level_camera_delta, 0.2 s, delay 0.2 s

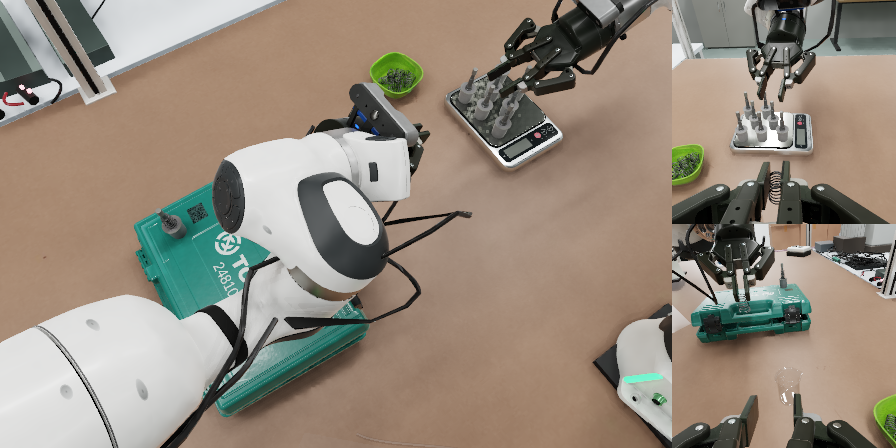R 272 627 554, -83 45 -34, -38 0 93, 34. L 123 593 427, 73 47 49, 56 0 -83, 14. Camera 810, 1 90 43, 100 -1 0

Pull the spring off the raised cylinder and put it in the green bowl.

R454491461500490500501 L506499506500500500486
